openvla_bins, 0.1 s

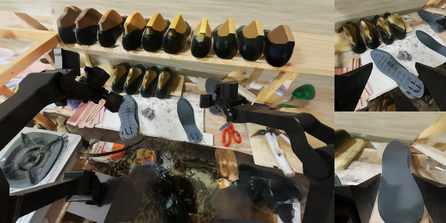R 244 -66 714, 3 -32 95, 100 2 -2, 56. L -209 -60 556, 37 0 93, 84 43 -34, 86. Camera 591, -1 -60 -80

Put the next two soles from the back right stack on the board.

128 127 125 128 129 129 134 128 128 128 128 128 128 254
